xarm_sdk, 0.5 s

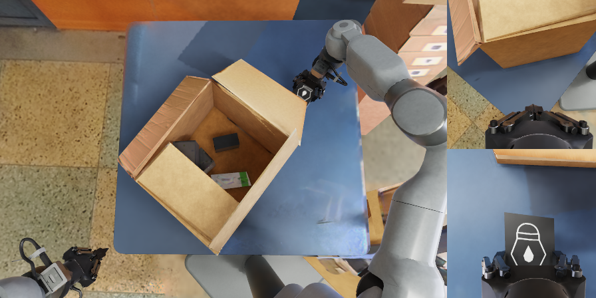R 448 -584 103, -5 20 -98, 98 20 -1, 71. L 475 203 347, 3 -28 -96, -100 7 -5, 0. Camera 357 -101 1138, 13 -12 -98, -68 -74 0
right.set_servo_cartesian([448.3, -583.6, 102.7, -179.5, -12.0, 101.3])
right.set_gripper_position(673)
left.set_servo_cartesian([475.5, 203.2, 346.7, -177.1, -16.0, -94.7])
left.set_gripper_position(0)

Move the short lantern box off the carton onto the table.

right.set_servo_cartesian([450.0, -581.0, 69.8, -179.9, -12.1, 101.0])
right.set_gripper_position(291)
left.set_servo_cartesian([475.5, 203.2, 346.8, -177.0, -16.0, -94.8])
